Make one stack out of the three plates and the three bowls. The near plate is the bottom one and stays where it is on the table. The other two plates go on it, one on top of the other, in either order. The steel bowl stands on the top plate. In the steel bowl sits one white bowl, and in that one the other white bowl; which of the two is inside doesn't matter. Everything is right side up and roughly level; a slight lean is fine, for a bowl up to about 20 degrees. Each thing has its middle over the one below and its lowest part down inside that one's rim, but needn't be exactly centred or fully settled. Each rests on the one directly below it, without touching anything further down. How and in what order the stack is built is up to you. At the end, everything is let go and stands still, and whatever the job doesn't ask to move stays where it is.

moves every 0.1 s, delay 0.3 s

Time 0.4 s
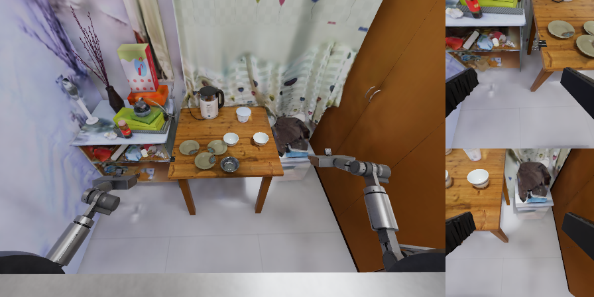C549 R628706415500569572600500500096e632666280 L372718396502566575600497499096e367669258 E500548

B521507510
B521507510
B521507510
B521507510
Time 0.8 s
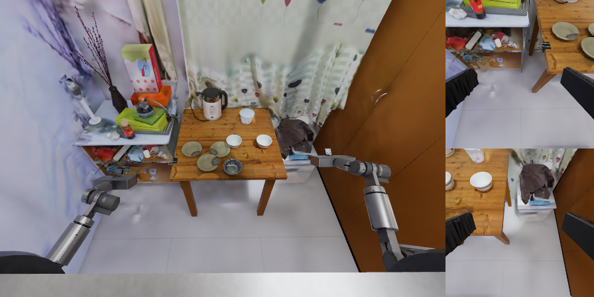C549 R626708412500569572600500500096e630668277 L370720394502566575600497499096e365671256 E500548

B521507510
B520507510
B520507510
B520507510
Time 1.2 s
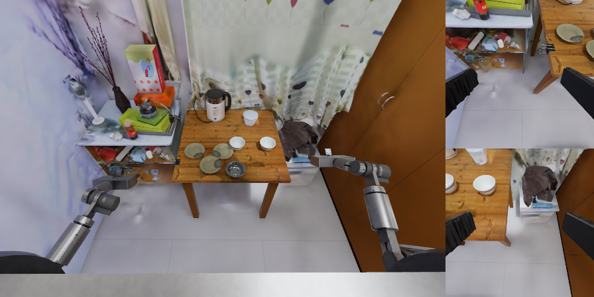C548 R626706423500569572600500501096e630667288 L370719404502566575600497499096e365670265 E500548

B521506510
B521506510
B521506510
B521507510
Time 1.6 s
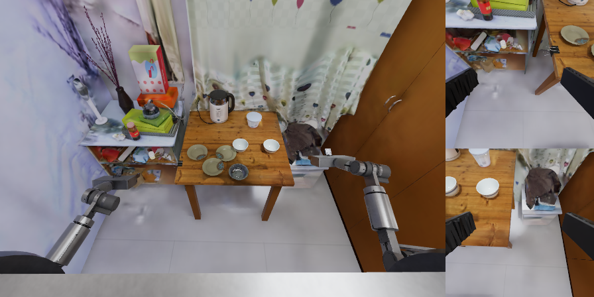C549 R624703420500569572600500501096e629663285 L368715401502566575600497499096e364667262 E500548

B521507510
B521507510
B521507510
B521507510
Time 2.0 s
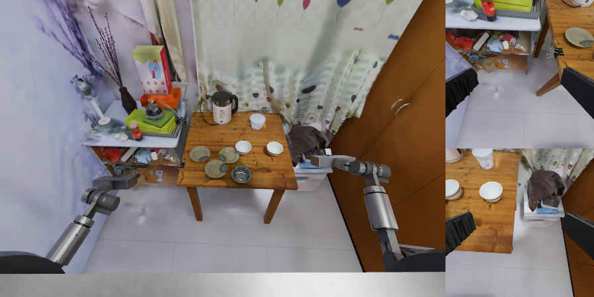C549 R630705414500569572600500500096e634666279 L374718396502566575600497499096e368669257 E500548

B521507510
B521507510
B521507510
B521507510
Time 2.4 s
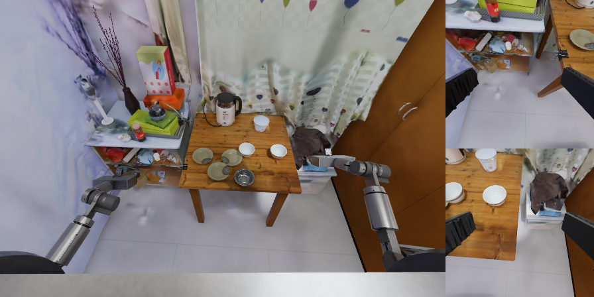C549 R629708414501569572600500499096e631669279 L372721398503566575600497498096e366672260 E500548

B521507510
B521507510
B521507510
B521506510
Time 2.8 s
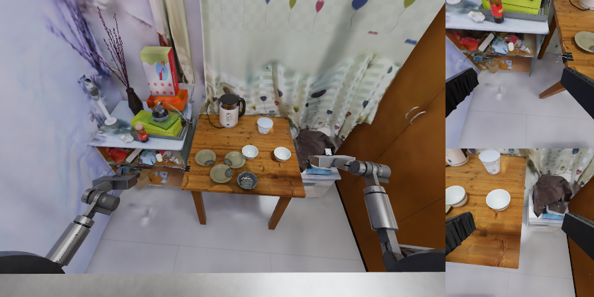C549 R633708411500569572600500501096e637668276 L377720392502566575600497499096e372671253 E500548

B521506510
B521506510
B521507510
B521507510
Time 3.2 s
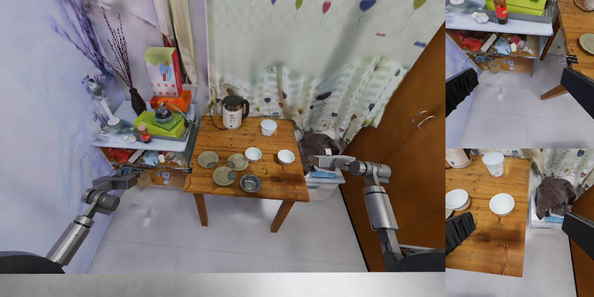C548 R624705417500569572600500501096e629665282 L368717398502566575600497499096e364669259 E500548

B521507510
B521507510
B521507510
B521507510
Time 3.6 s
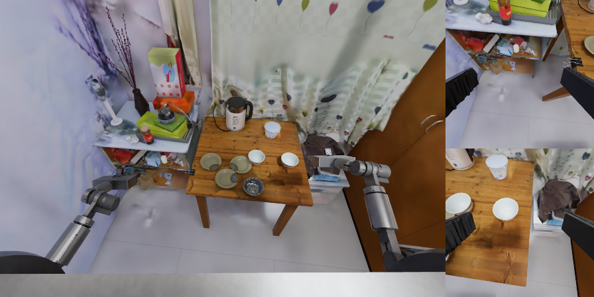C549 R630707413500569572600500500096e634668278 L374719395502566575600497499096e369671256 E500548

B521507510
B521506510
B521506510
B521506510
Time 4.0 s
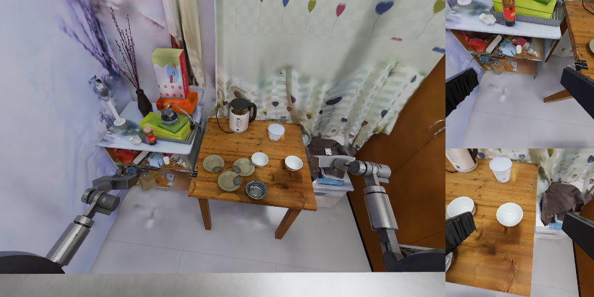C548 R626707414501569572600500499096e628667279 L370719400504566575600497497096e362671262 E500548

B521507510
B521507510
B521507510
B521507510
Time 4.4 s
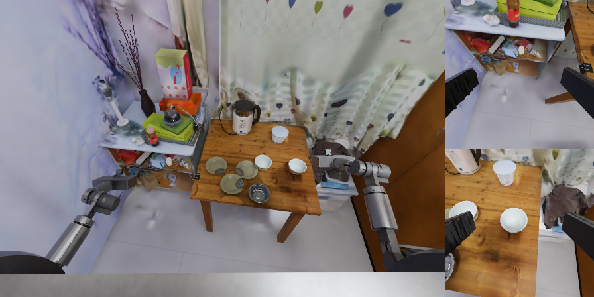C549 R627706416500569572600500500096e630666281 L371718399503566575600497499096e365669260 E500548

B521507510
B521506510
B521506510
B521506510
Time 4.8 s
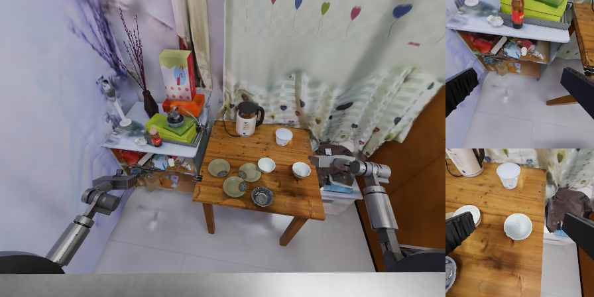C548 R629706419499569572600500501096e634667284 L373718398502566575600497500096e369670260 E500548

B521507510
B521507510
B521507510
B521507510
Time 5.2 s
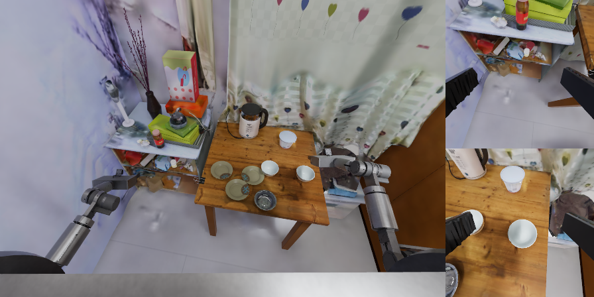C548 R621708417500569572600500501096e625669282 L365720398502566575600497499096e360672260 E500548

B521506510
B521506510
B521506510
B521507510
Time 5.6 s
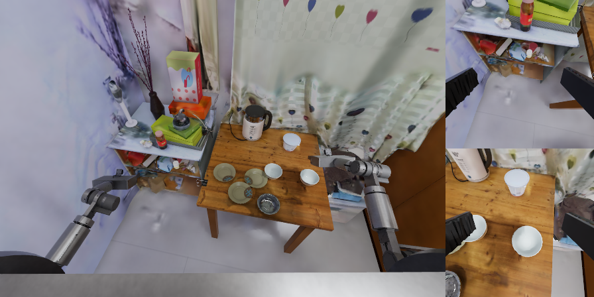C549 R626707417499569572600500501096e630667282 L370719397502566575600497500096e365670258 E500548

B521507510
B521507510
B522506510
B522506510
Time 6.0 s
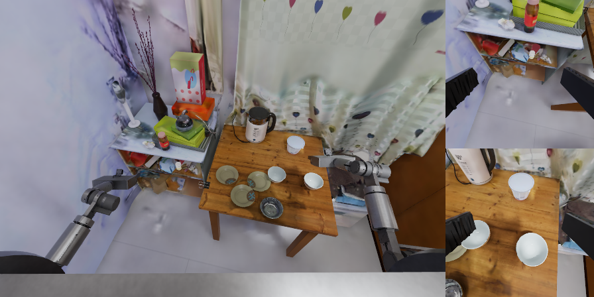C549 R630705413500569572600500500096e633666278 L373717395503566575600497499096e368669257 E500548

B522506510
B521506510
B521507510
B521507510
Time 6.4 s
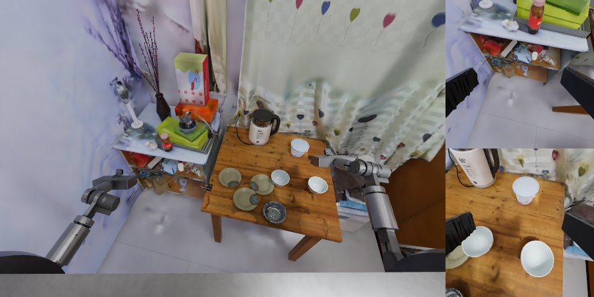C549 R627702412500569572600500499096e629663277 L370714396503566575600497498096e364666258 E500548

B521507510
B521507510
B521506510
B521506510
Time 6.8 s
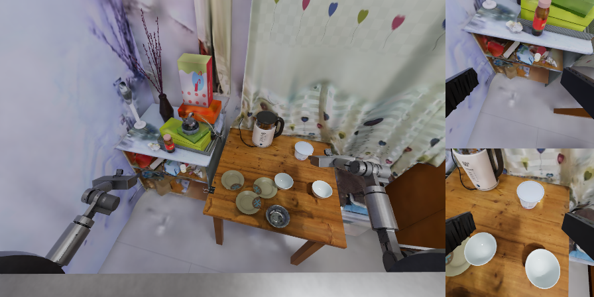C549 R628708411500569572600500500096e632669276 L372720394503566575600497499096e366672255 E500548

B521506510
B522506510
B522507510
B522507510
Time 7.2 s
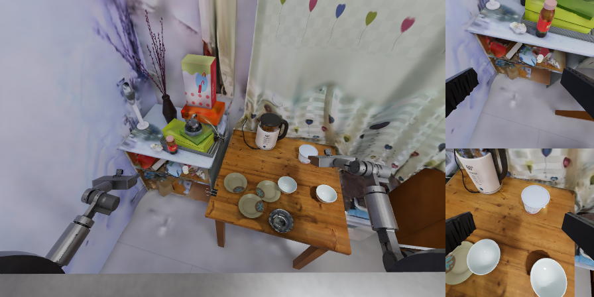C548 R625703415500569572600500501096e629663280 L368715396502566575600497499096e364666257 E500548

B521507510
B521506510
B521506510
B521506510
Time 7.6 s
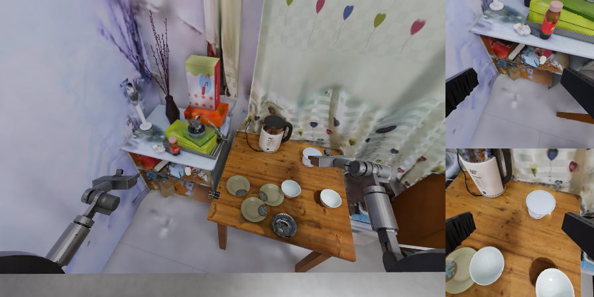C549 R620707412500569572600500500096e624668277 L364719394502566575600497499096e359671256 E500548

B521506510
B521506510
B521506510
B522506510
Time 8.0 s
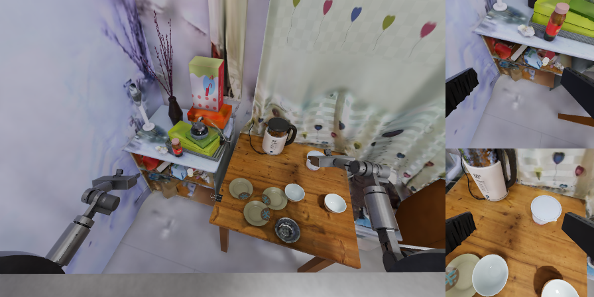C548 R630706417500569572600500500096e634667282 L374719398502566575600497499096e369670260 E500548

B522507510
B522507510
B522507510
B521506510
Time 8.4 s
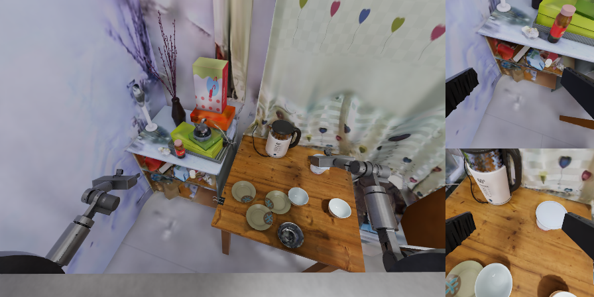C548 R628706417500569572600500501096e633667282 L372718397502566575600497500096e368670259 E500548

B521506510
B521506510
B521506510
B521506510
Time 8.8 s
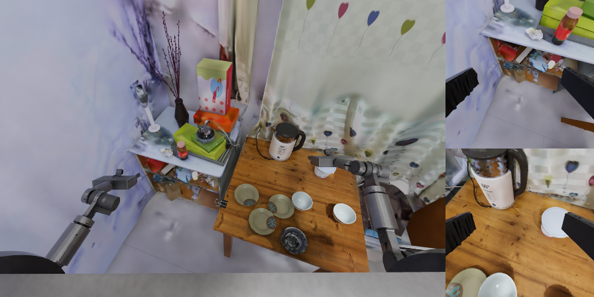C549 R628704414500569572600500500096e631665278 L372717396503566575600497499096e366668258 E500548

B521506510
B521506510
B522507510
B522507510
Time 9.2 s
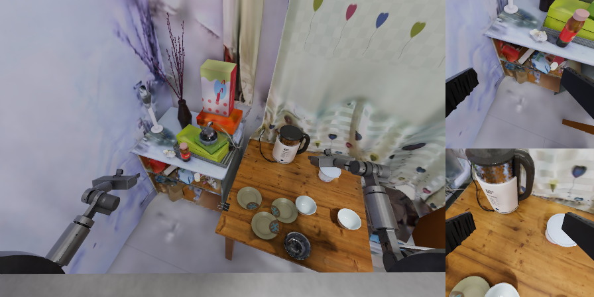C549 R626705415500569572600500501096e630665280 L370717396502566575600497499096e365668257 E500548

B522507510
B522506510
B521506510
B521506510
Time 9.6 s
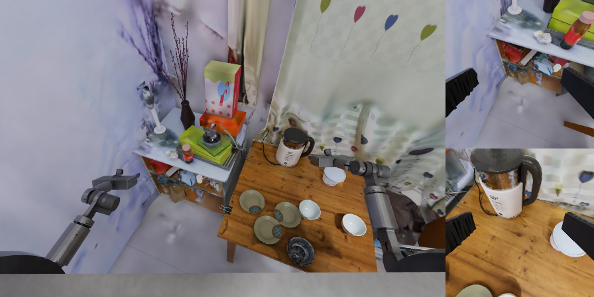C548 R627706416500569572600500501096e632667281 L371718397502566575600497499096e367670258 E500548

B521506510
B516505508
B512504505
B507502503
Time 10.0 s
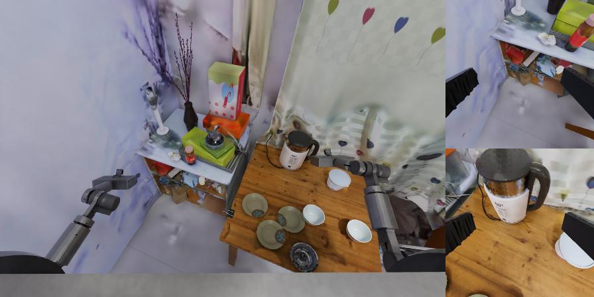C549 R626701417500569572600500501096e630662281 L370714398502566575600497499096e365665259 E500548

hold
hold
hold
hold
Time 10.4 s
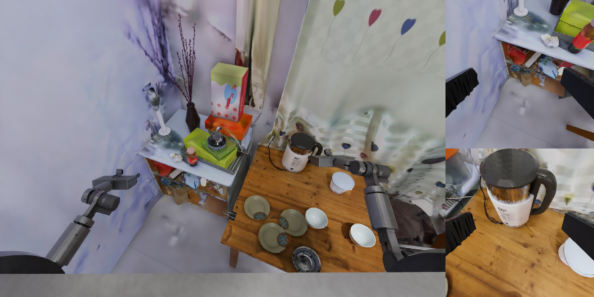C548 R628706417500569572600500500096e631667282 L372718399502566575600497499096e366670261 E500548

R496505495499500502500e499501496
R486519481497501508500e497503485
R476536463494502516500e495506471
R469547446491504523500e493506458
R466551432489508527500e491505448
R469551421488511529500e491502440
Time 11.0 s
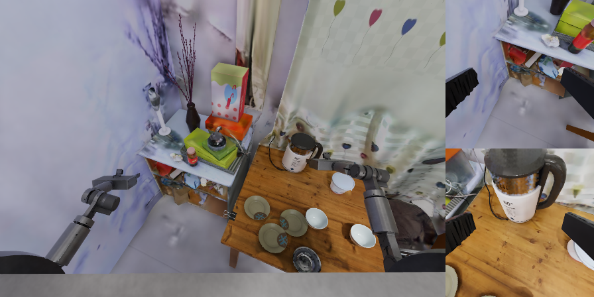C548 R623712411494571570600510499096e630667276 L372718399502566575600497499096e366670261 E500548

R476547416487513529500e491498436
R485540414486516528500e491493436
R494532418487519526500e492489438
R502525426489519522500e494486444
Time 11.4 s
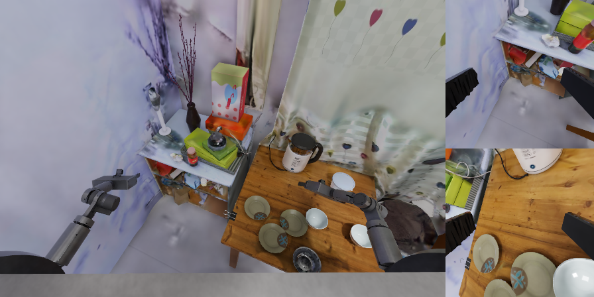C548 R609732381471574561585549481096e627669254 L372718399502566575600497499096e366670261 E500548

R507518438490516517500e495486454
R508513453492513512500e496488467
R506507472496508507500e497492480
R502503489499503502500e499497492
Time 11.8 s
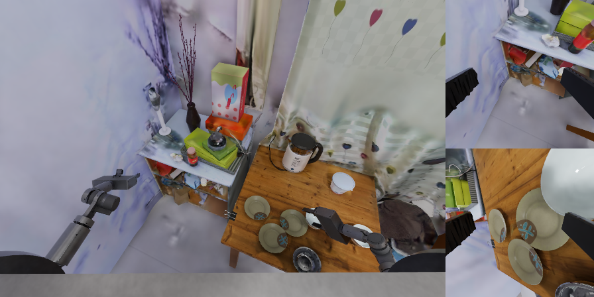C548 R607745347459571557553570451096e624664229 L372718399503566575600497499096e366670261 E500548

hold
hold
hold
hold
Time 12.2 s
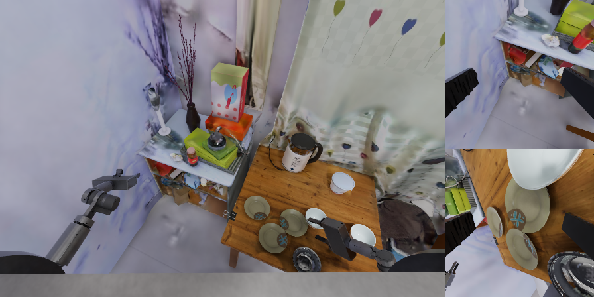C548 R610747337459571558541571443096e623661221 L372718399502566575600497499096e366670261 E500548

R499504500500500500460
R499507501500500500460
R498509502500500500470
R498512501500500500480
R498512501500500500494
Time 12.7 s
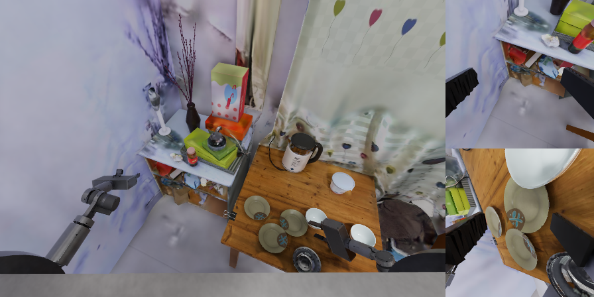C548 R609749337459571558541571442065e623661222 L372718399502566575600497499096e366670261 E500548

R498511502
R498511502
R498512502
R498512502
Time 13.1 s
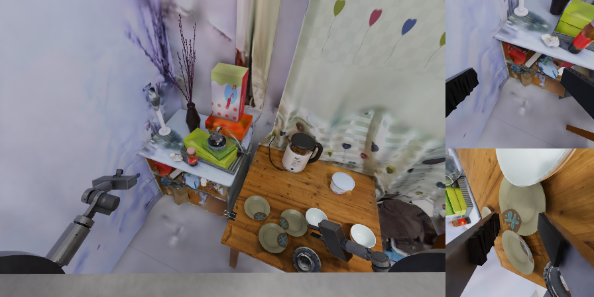C548 R608754338459571558541571442041e622662224 L372718399502566575600497499096e366670261 E500548

R498511501
R499511501
R499512502
R498512502
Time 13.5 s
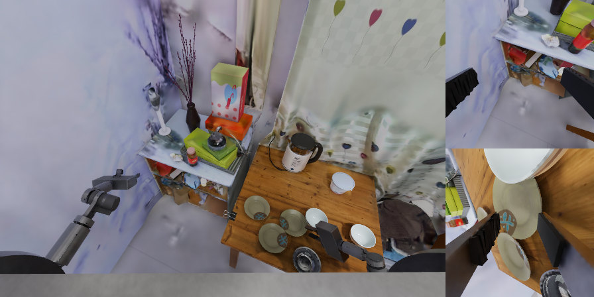C548 R607759338459571558541571442041e621664227 L372718399502566575600497499096e366670261 E500548

R498512501
R498512501
R498511502
R497508505
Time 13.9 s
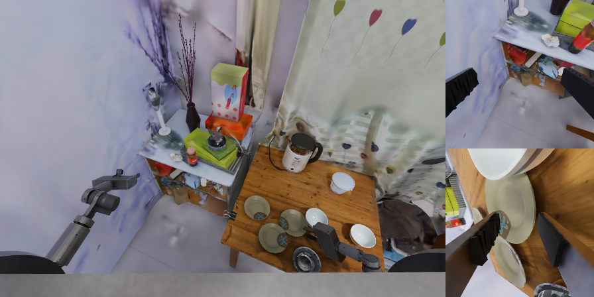C548 R606764339459571558541571442041e620665230 L372718399502566575600497499096e366670261 E500548

R496505507
R496503507
R497501506
R497500506
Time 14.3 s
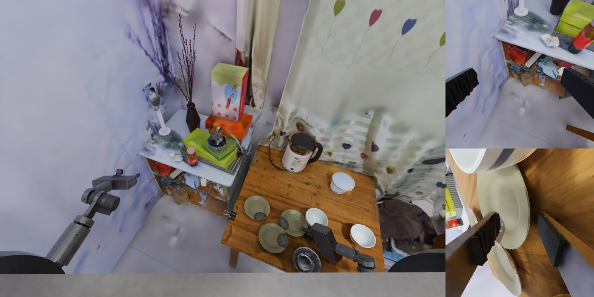C548 R605769340459571558541571442041e619666234 L372718399502566575600497499096e366670261 E500548

R496500506
R498499503500500500460
R500498501500500500460
R500495500500500500486
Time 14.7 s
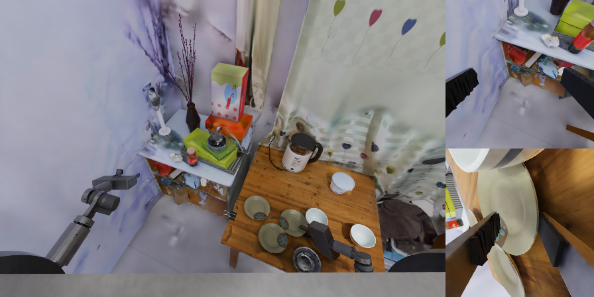C548 R603769342459571558541571442041e618666236 L372718399502566575600497499096e366670261 E500548

R500492500
R497493502
R494493504
R494493505
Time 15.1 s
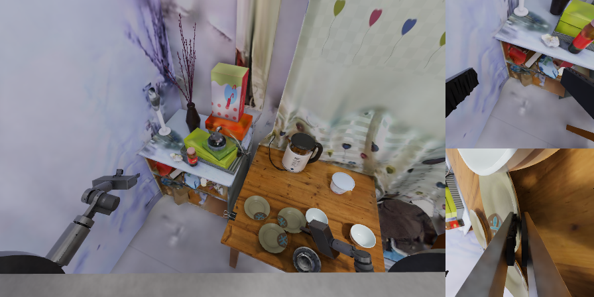C548 R603767343459571558541571442005e618666236 L372718399502566575600497499096e366670261 E500548

R494493505
R493493505
R493494506
R495492504
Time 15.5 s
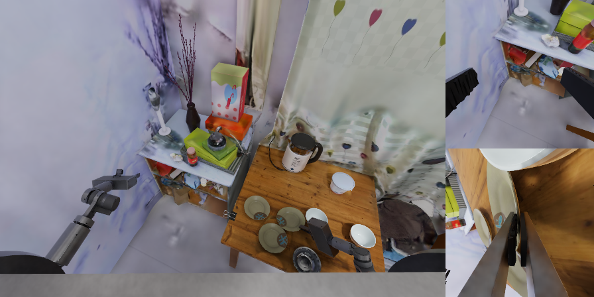C548 R601764345459571558541571442004e618666235 L372718399502566575600497499096e366670261 E500548

R497490502
R499490500
R500489500
R500494500
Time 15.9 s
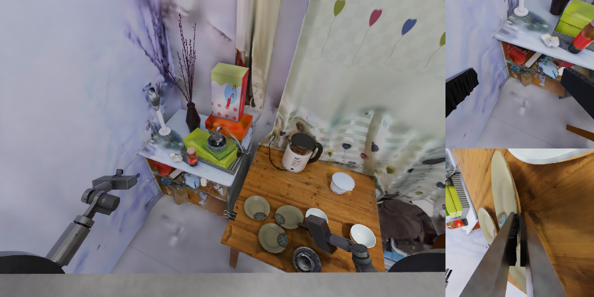C548 R599761347459571558541571442003e616666234 L372718399502566575600497499096e366670261 E500548

hold
hold
hold
R489499500500495502498e507502504
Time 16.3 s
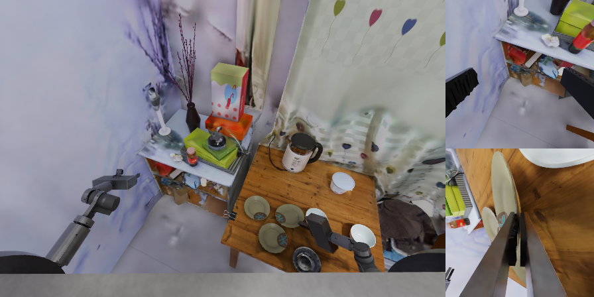C548 R599757347459571558541571442003e617665233 L372718399502566575600497499096e366670261 E500548

R465498496502482506498e521505514
R449496487505469508497e536507524
R453496473506463510498e546506530
R476498465506465509498e549503531
R498500467504474506498e543499526
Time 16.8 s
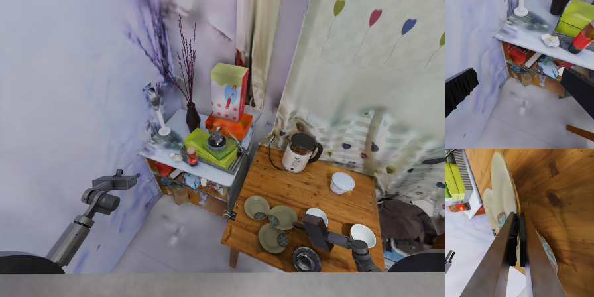C548 R587757344443566549547575453003e623666237 L372718399503566575600497499096e366670261 E500548

R507501479502485503498e527498516
R505501493501494501498e510499507
hold
hold
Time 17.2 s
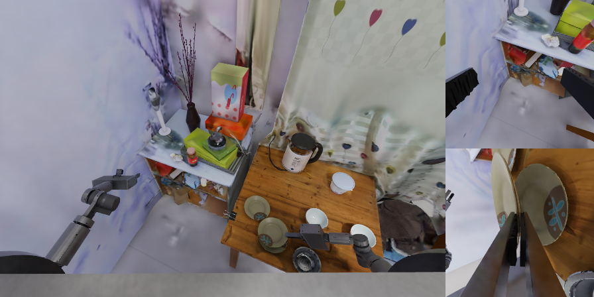C548 R578756331419554522551584482003e641667248 L372718399503566575600497499096e366670261 E500548

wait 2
R500504501
R499508501
R498510501
R498511501
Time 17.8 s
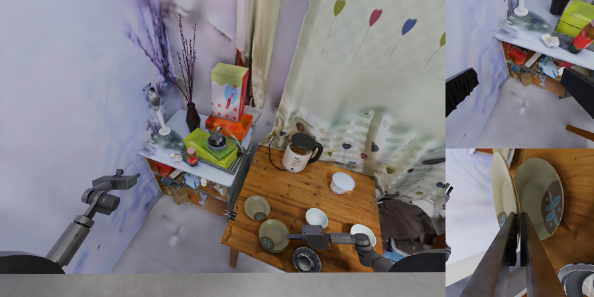C548 R579756330418554519552584484003e643667250 L372718399503566575600497499096e366670261 E500548

R499511502
R499511502
R499510501
R500509500
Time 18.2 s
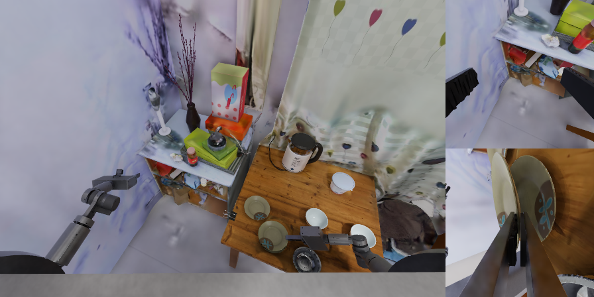C548 R578761330418554519552584484003e641668253 L372718399503566575600497499096e366670261 E500548

R500507500
R500505501
R500502501500500500514
R499500500500500500512
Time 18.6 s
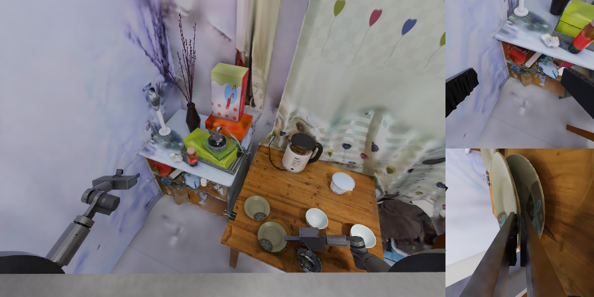C548 R578765330418554519552584484003e639668257 L372718399503566575600497499096e366670261 E500548

hold
hold
hold
hold
